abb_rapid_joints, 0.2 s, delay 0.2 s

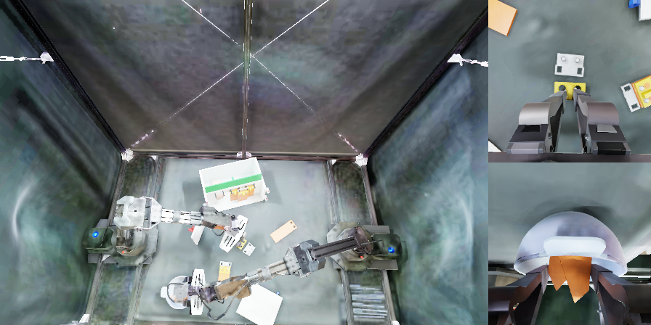R joints 20 54 -43 -24 35 33, -196 218 63, -1 72 -69, -100 -2 -1, 44. L joints 4 19 11 -10 48 -141, 0 5 50, -11 -22 -97, -87 49 -1, 6. Camera -238 6 1242, 46 0 -89, 2 -100 2
T_ROB_R: MoveAbsJ [19.5,54.4,-42.6,-23.6,35.2,32.8], vmax, fine, tool0;
T_ROB_R: g_MoveTo 43.7;
T_ROB_L: MoveAbsJ [3.6,19.0,10.8,-10.2,48.0,-141.1], vmax, fine, tool0;
T_ROB_L: g_MoveTo 5.5;

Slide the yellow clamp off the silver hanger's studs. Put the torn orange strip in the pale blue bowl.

T_ROB_R: MoveAbsJ [19.5,54.4,-42.9,-23.5,35.6,32.7], vmax, fine, tool0;
T_ROB_R: g_MoveTo 55.3;
T_ROB_L: g_MoveTo 0.0;
